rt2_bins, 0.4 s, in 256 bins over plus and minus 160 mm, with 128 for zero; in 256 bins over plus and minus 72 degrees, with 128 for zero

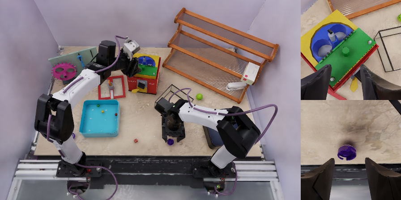R 139 -118 39, -1 -1 -100, 1 -100 1, 52. L 439 56 222, 54 -73 -42, -81 -59 0, 49. Camera -155 3 963, 48 -2 -88, 0 -100 2

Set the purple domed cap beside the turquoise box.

0 125 128 120 128 128 128 105 128 128 128 128 128 128 118
